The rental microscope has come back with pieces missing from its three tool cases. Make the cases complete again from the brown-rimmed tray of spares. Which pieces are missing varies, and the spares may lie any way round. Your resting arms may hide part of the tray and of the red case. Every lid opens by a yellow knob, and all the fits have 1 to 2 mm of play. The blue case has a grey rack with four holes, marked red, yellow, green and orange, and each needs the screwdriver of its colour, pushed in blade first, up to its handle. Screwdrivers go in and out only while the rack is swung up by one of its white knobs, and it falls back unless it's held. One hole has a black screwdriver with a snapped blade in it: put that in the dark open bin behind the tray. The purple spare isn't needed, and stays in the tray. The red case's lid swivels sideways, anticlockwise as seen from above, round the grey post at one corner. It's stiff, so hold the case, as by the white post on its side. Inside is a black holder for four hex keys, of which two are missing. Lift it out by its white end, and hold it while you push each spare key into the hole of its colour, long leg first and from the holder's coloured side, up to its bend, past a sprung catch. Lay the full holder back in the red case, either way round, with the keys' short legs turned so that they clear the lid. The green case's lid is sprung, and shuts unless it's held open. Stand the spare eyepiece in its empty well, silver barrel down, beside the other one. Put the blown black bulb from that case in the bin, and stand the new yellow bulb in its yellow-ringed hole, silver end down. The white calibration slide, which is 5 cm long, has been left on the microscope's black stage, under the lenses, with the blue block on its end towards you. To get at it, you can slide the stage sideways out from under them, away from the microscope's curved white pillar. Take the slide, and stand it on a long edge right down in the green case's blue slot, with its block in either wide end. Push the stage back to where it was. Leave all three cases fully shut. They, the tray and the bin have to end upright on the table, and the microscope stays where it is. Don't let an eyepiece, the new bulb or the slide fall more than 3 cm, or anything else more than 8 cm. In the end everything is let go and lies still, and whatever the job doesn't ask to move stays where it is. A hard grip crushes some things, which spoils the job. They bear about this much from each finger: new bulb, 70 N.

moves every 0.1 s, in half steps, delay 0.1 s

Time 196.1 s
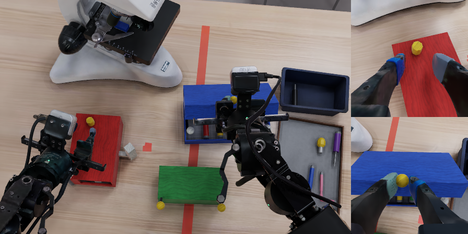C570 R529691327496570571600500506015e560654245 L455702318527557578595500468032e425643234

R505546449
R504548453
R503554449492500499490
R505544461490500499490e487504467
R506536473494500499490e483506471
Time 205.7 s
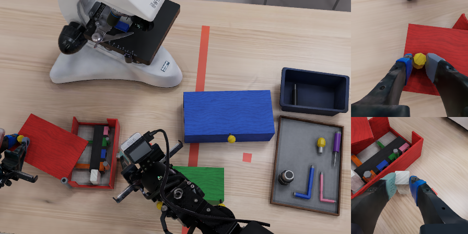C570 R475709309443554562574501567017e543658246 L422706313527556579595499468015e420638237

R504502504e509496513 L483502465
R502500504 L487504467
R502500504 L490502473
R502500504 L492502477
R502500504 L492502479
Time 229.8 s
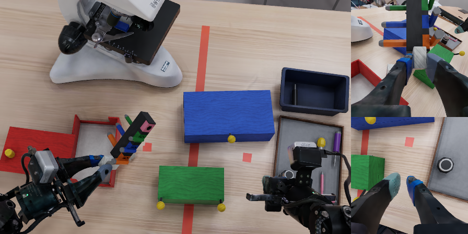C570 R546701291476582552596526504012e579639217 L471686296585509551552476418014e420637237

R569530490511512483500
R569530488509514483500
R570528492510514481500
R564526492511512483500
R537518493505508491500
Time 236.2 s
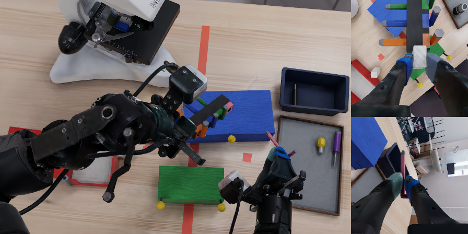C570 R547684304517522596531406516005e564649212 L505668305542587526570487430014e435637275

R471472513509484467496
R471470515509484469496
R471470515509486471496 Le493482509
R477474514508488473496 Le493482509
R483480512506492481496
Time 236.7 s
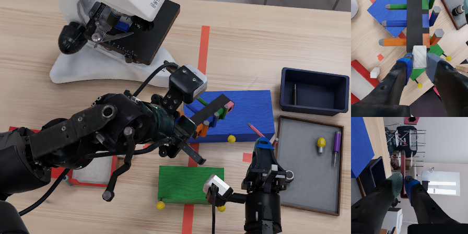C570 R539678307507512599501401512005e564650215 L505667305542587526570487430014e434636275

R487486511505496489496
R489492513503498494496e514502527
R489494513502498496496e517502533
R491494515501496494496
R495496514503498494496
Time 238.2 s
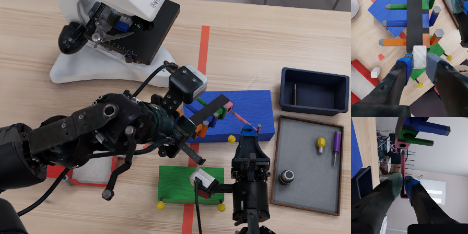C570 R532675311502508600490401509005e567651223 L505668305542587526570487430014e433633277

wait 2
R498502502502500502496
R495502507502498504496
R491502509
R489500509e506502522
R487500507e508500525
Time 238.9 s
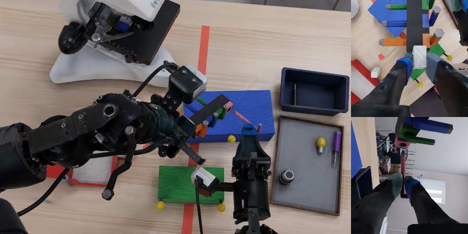C570 R532675312502508600491401508005e567651224 L505668305541587526570487430014e433633277

R491496509
R495498514
R495502514
R493502515
R489502513e502502524
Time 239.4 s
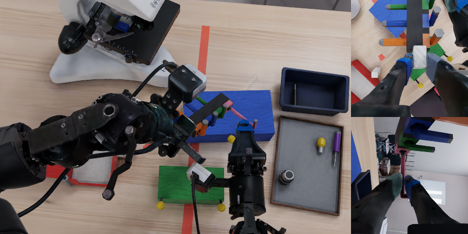C570 R531675314502507600491401507005e567652228 L505667306541587527571488431014e433633277

R489504513e503502528 L502502496
R491500513 L502500496
R493500513
R493500513
R493502513 L502500498
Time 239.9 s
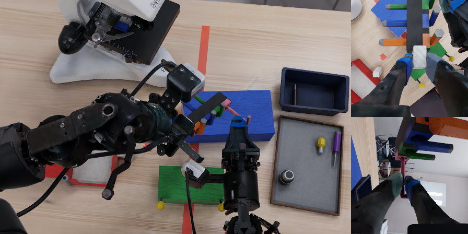C570 R528676316501507600492401507005e567652232 L504668306541587527572488431014e432633277

R489502509e498502520 L503500494
R485500507e498502522 L503500494
R489500507 L505500491
R493498507 L505500493
R492498505 L503500494
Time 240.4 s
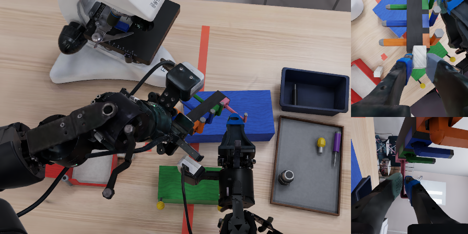C570 R527676317502507600491401507005e566653235 L504668306540587528572489432014e432633277

R492498505 L503500494
R494500505 L504500496
R496500504
R496500502
hold
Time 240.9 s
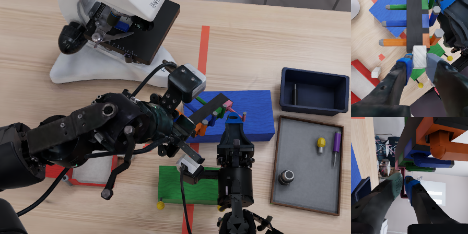C570 R526676317502507600491401507005e566653235 L505667305542587526571487430014e433633277

hold
hold
R500500500500500500514
R500500498500500500512
R502500498500500500509 L498500504
L495500509
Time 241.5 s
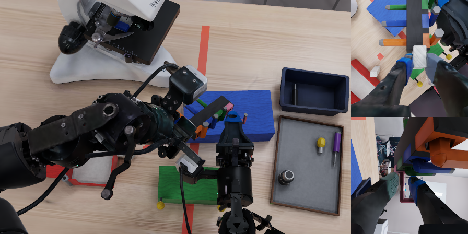C570 R526676318502508600491401508016e566653235 L505668305542587525570487430014e433633277

R504500480 L495500507
R504498459e519490492 L497500506
R524498454500502498484e533480487 L497500506
R540498458498502496484 L496500504
R549498488500504496495 L496500504
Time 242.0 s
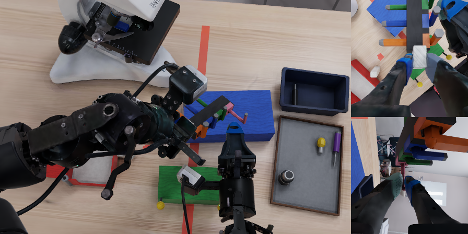C570 R528676312502508600492401508003e569651234 L505668305542587525570487430014e433633277

R541502508
R522502516
R507500511
R491502513
R480502520
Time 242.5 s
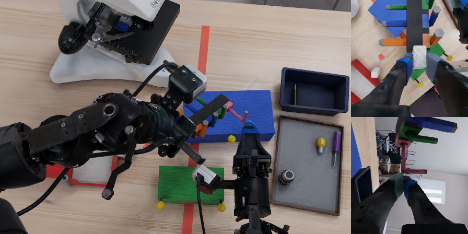C570 R533676313503508600490401508000e572649234 L505668305541587526571487430014e433633277

R474502524
R470502527e481510530 L505498493
R474502522e484508528 L505498493
R480498518 L505498493
R481498514 L505500493
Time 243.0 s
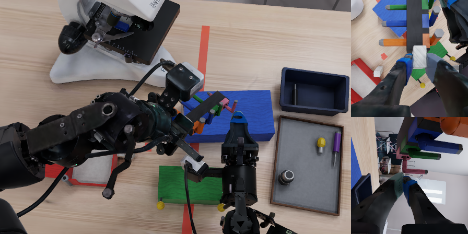C570 R529677319504508600490401508000e568652239 L504668306540587527572488432014e432633277

R481500512 L504500496
R485500507 L502500498
R490500503
R499498488 L504500496
R506496477 L504500496
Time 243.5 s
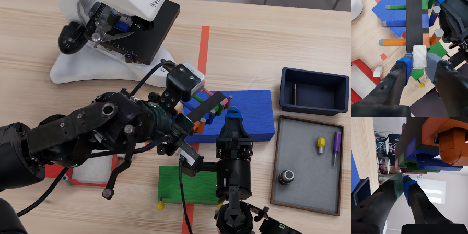C570 R527677321504507600490401508000e566652240 L504668306540587527572488431014e433633277

R510496473 L502500496
R506498479
R506498481 L497502506
R508500481 L495502507
R510500481 L495502507
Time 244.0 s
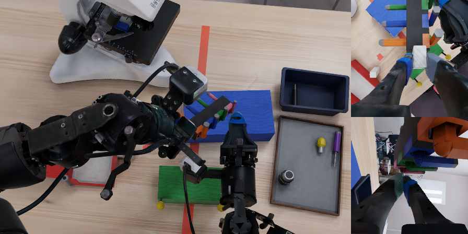C570 R528676317503508600491401508000e569651238 L505667304542587525570486429014e433633277

R512502481 L493502509
R512500481 L495502507
R512500481 L496500504
R509500487
R505502491
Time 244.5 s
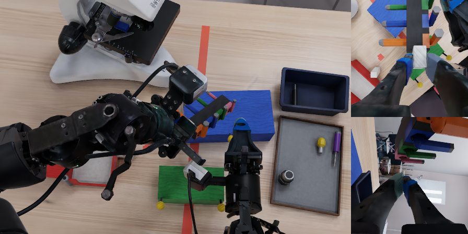C570 R530676314503508600491401508000e571650236 L505667305542587526570487430014e433633277

R503502494
R503502494
R503502494
R503502494
R504502496
hold
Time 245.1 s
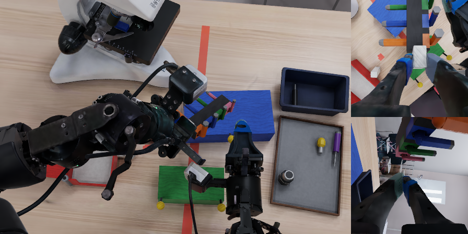C570 R530676314503508600490401508000e571650236 L505667305542587526570487430014e432633276

hold
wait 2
L476516496506488499490
L451534492510478499490
L452536484506482501490
R494504499493500511514 L456534480508484499490
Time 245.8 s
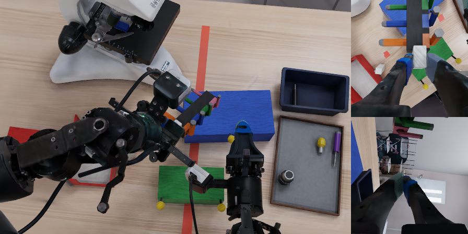C570 R531676313503508600490401508000e571650236 L498671305538586534577490437014e428634271

R488508497486500521506 L452534484512478499490
R486506497488498521500 L452534482506480501490e475510442
R488504499488498521500 L458532484508482499490e478510440
R488508499484500524500 L453532486512478497490
R490504499488500519500 L453530488508482499490
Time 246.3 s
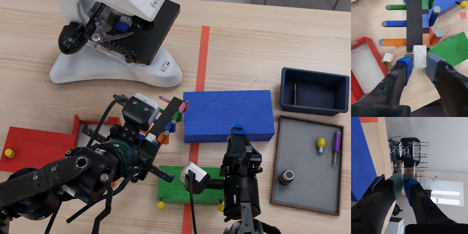C570 R528678312501518598506402518003e571650235 L488679302532582548587495452014e421635258

R490504499488500521505 L454532484508482501490
R488508497484498526505 L449532489512476499490e489498443
R490504499488498521500 L453534486506480501490e493502446
R492504499488500519500 L451536486508480501490
R490508499484500524500 L447534493514476499490
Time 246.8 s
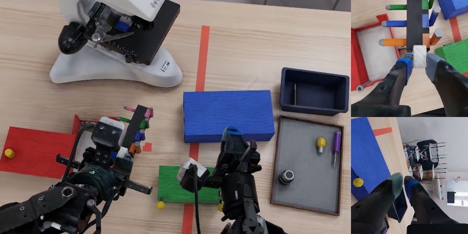C570 R525680312496530595524407530005e572649235 L476688299522577559595497468014e417633245

R488504499488500521500 L451532488508480499490
R488506499488500521500 L448536485506480501490e505506449
R484510497484498526500 L445536491512476501490e513514441
R488504499488498519500 L457534490508480499490
R486506497486500521505 L475544490502488500490
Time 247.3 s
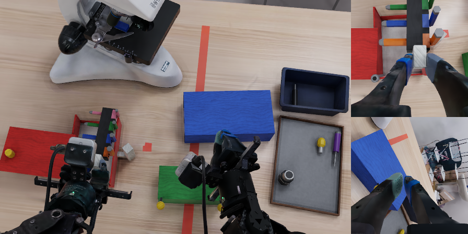C570 R522682311489540591541418541005e572649235 L463696297509571570599500487014e418634235

R478512496482500528505e491506491 L488548499506494497490
R469514495481498532505 L492534499e526526472
R465518491479500534500 L496514498e518516474
R463518491479500532506
R459518492481498534505 L502498502
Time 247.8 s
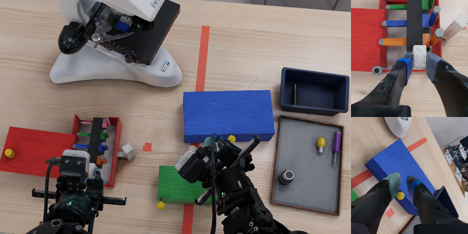C570 R516686309477550583558438553012e571650234 L459704296506570571600500492014e422638229

R455522490481498534509 L504498502
R453528488479500532507 L504498502
R445530487479500532509 L504498502e514510481
R441530487479500534506 Le516510476
R442528485481500532509
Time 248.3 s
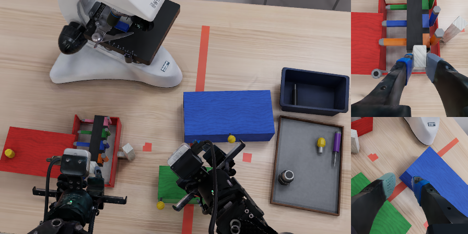C570 R505693306462556574571466562025e566653233 L460703297507569572600500491014e423639227

R449524489484500528506
R457520492486500523500
R476510496491500513500
R480506498493500511506 Le516510478
R478508496493500513506 Le518510476
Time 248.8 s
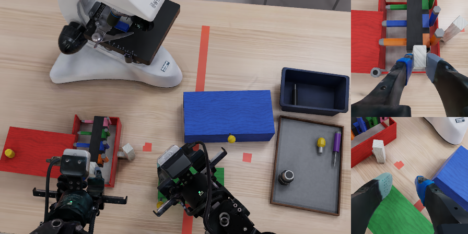C570 R496698303452557567574486565033e561655233 L460703297506569572600500491014e424640226

R478508498493500513500
R480506498495502511500
R482504500497502510500
R482504498495500511500
R484506497495500511500 Le516508482
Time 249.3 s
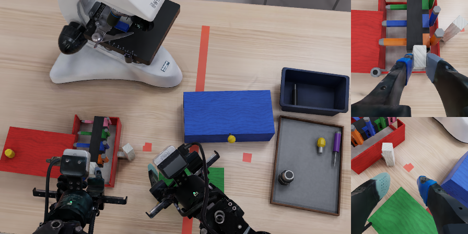C570 R492700302448556564575495566037e558656233 L460703297506569572600499492014e426640223

R484504499497500508500 Le518508480
R488502501497500506500
R492498503
R496496504
R496496504
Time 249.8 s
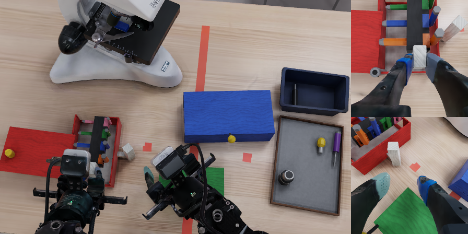C570 R490702301445556562575499566037e557656233 L460703297507569572600499492014e428641221

R496496502
R496496504
R498496504
hold
hold
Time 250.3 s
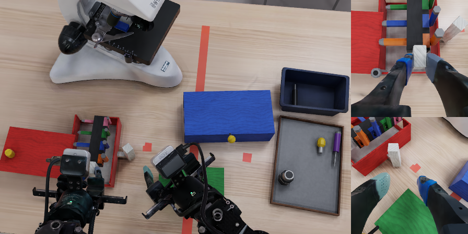C570 R490701301445555562575500566037e557656233 L460703297506569572600500492014e428642221

L500504500
L502506500502498500490
L500512498
L500516498
L500516498
L500514502e516510495
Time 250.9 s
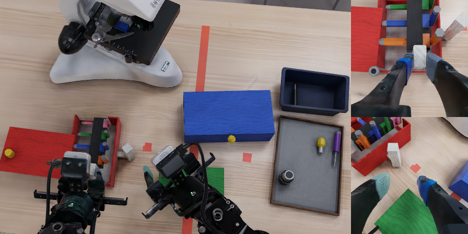C570 R490701301445555562575500566037e557656233 L460705297506569572600500493014e430643220

L500514502e515510493
L498512500
L496512500
L498512504
L500512504
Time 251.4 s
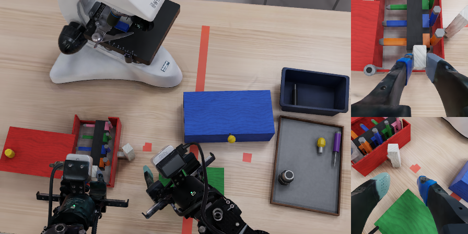C570 R490701301445555562575500566037e557656233 L460708296506569572600499492014e432644220

L502512502
L502514502
L502514500
L502508502
hold
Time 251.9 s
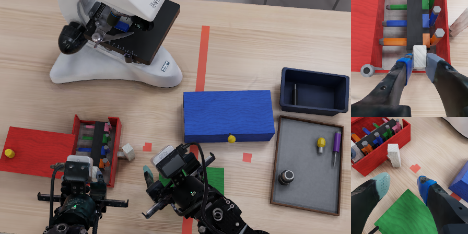C570 R490701301445555562575500566037e557656233 L460711297505569572600500493014e433645220

hold
hold
hold
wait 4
L500502500
L500506500
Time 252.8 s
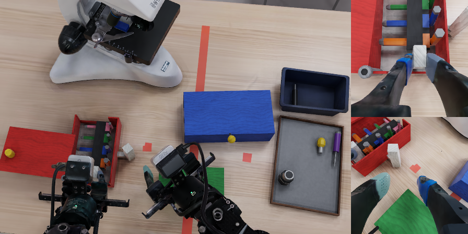C570 R490701301445555562575500566037e557656233 L460711297506569573600500493014e433646221

L500510500
L500514500
L500514500
L500514498
L500510500
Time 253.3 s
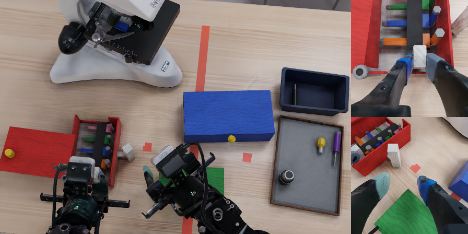C570 R490701301445555562575500566037e557656233 L460714297506569573600500493014e434647221

L498504500
hold
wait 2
L500500500498500500514
L500500500498500500508
L500500500498500500505
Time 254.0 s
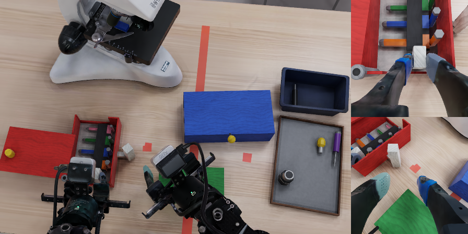C570 R490701301445555562575500566037e557656233 L460715297506568573600499492019e435647221

L497504494
L497504494
L500504496
hold
hold
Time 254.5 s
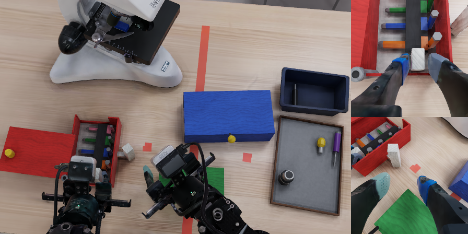C570 R490701301445555562575500566037e557656233 L461714297506569573600499492022e434647221

hold
L498476496
L495450494
R483504508 L481432494
R463508515 L471430493
R463506515 L473450494502500502500
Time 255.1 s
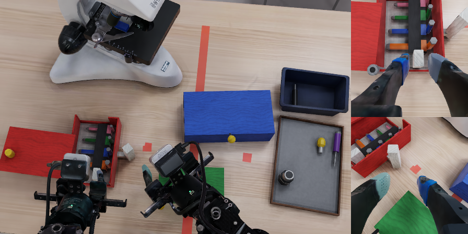C570 R488702302445556562575501566037e555657234 L458705296506569572600499492022e430642219

R465504513 L462468501504504500500
R467508513 L440478505504504498500
R463508513502502500500 L429478510504504502500
R475502510 L428488508504506502504
R488500503 L426494509504510502500
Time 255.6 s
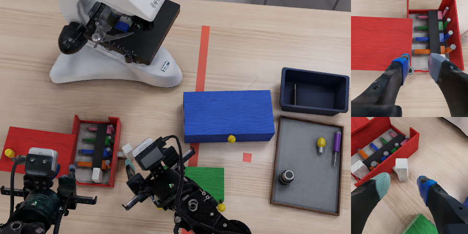C570 R480704305445555563576501565037e548658238 L447698297510567574599498489022e423633218

L426496507504508504500
L426502509506510501506e491486507
L428510508508514499506e493496513
Re509498511 L427512511508512501500
Re511498513 L451506510504506504500
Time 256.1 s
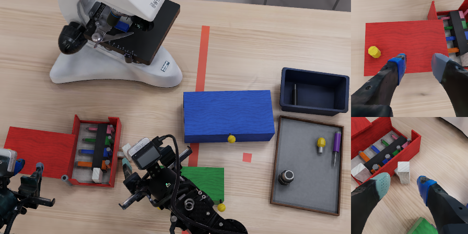C570 R479704305445555563576501565037e547658238 L430698299518562576598498478030e419628220

L463506507504506502506
R506502501 L468506507506510499506
L462510505504506502500
L472508505502506500500
L478506504
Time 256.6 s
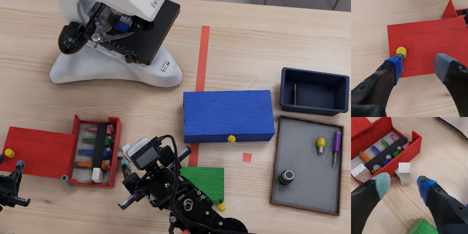C570 R479704305445555563576500565037e548658240 L421700301523559578596500472036e418629224

L480506504502504502500
L484504501502504502500
L486504501502504500500
L486504503502506500500
Re507498511 L486504503
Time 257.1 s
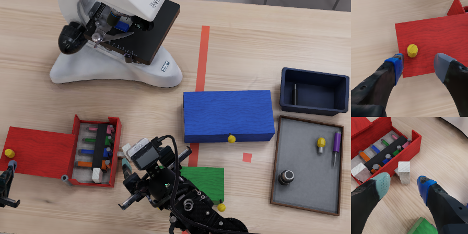C570 R479704305445555563576500565037e548658240 L417701301525558578595500469036e418630227

Re507498511 L490502501
hold
hold
hold
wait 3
R495510507500498500494 L503510510500500500494
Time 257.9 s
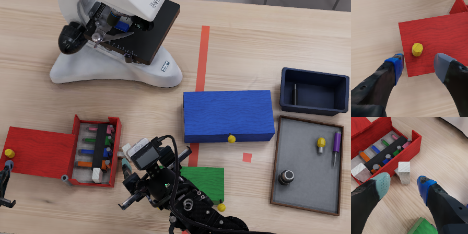C570 R479704305445555563576500565037e549658241 L416701302526557578595500468036e418631228

R489516513500498500494 L505518516500500500494
R487518513 L506518518
R483508512 L507518509
R487504507 L503512506
R489504507 L503510506
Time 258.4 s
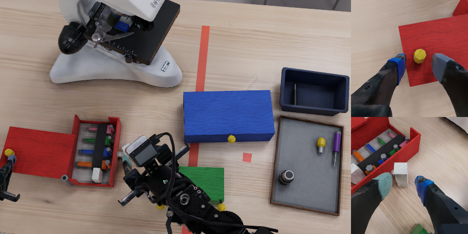C570 R478707308445555563575499566032e546658244 L416704305526557578594501467031e419635231

R487504507 L505510508e497502514
R487506507 L507510509e497502514
R485506509 L503510510
R487504507e494496519 L497504510
R492500505e499496516 L500504504
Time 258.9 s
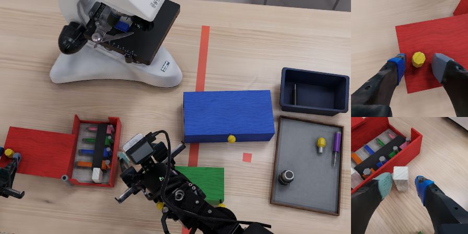C570 R476709309445555563575500566032e544658245 L417706307527558577594501467031e420636233

R494496503
R498498502500500498475 L502502500500498500477
R498500500500500500475 L502502500500498500477
R498500500500500500488 L500500500500498498488
R498498500500500500491 L498500500500498500493
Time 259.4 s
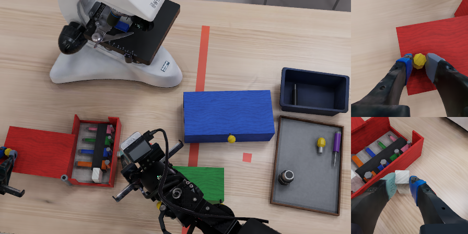C570 R475709310445555563575500566017e544657247 L417706307526557577594501467015e420636234

R500500500500500500491 L500502500500500500493
R500500500500500500491 L500502500500500500493
hold
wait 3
L514500525
L527500550
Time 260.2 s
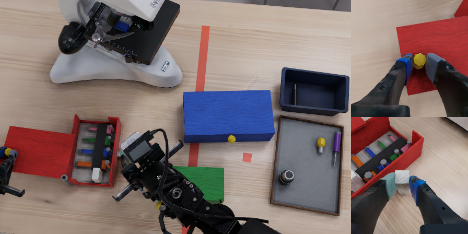C570 R475709310445555563575500566017e544657247 L418706308526557578595501468015e420637234

L541500559
L547500554
L552500547
L558500543
L563500534
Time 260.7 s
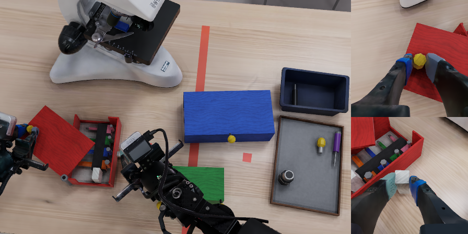C570 R475709310445555563575500566017e544657247 L428706321526557578595500468015e423642239

L567500528
Re505496512 L572500518
Re507496511 L575500511502502502490
L576502499
L572504492
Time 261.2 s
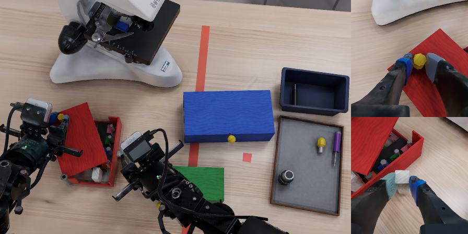C570 R475709310445555563576500565017e544657248 L444706326525557579595501470015e428647240

L549502492
L539502488
L537502485
L539502482
L533502485
